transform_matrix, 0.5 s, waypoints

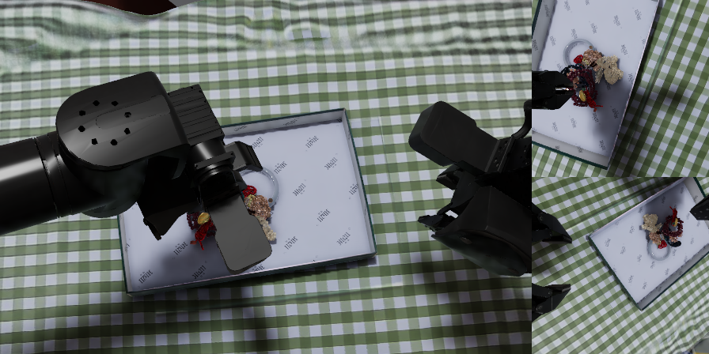R 349 -197 145, 17 30 -94, 87 -50 0, 50. L 382 83 108, -3 0 -100, -38 93 1, 3. Camera 158 27 904, 30 -2 -95, -6 -100 0
right matrix: 0.471 0.865 0.172 0.349 0.812 -0.502 0.298 -0.197 0.344 0.000 -0.939 0.145; gripper: 0.050
left matrix: -0.926 -0.378 -0.030 0.382 -0.378 0.926 -0.002 0.083 0.028 0.010 -1.000 0.108; gripper: 0.003

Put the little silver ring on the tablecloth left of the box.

right matrix: 0.470 0.866 0.172 0.349 0.813 -0.501 0.298 -0.197 0.344 0.000 -0.939 0.145
left matrix: -0.907 -0.421 -0.026 0.386 -0.421 0.907 -0.010 0.100 0.028 0.002 -1.000 0.116; gripper: 0.000
